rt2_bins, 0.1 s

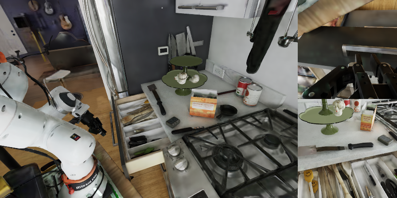R 170 182 -24, 32 -43 -85, 53 82 -21, 21. Camera 28 -482 592, 50 66 -56, 75 -65 -10

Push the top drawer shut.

0 130 127 119 128 128 127 226
